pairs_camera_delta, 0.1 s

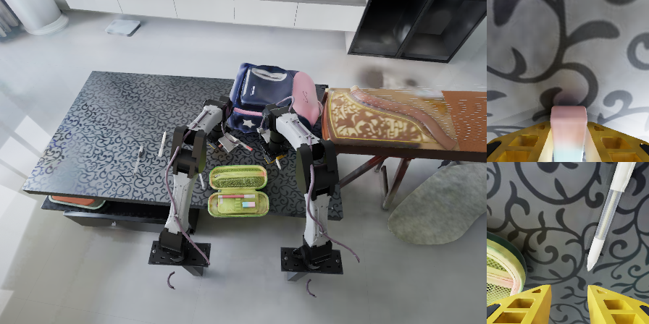R 124 -14 1017, 1 55 84, 89 -39 24, 25. L -113 -83 1129, -11 45 89, -67 63 -40, 19. Camera 936, -1 -52 -86

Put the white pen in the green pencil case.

R: position x=+11 y=-19 z=+12 rotation rx=+1.5 ry=+4.2 rz=+7.4 grip=-1 | L: position x=+0 y=+0 z=+0 grip=-19
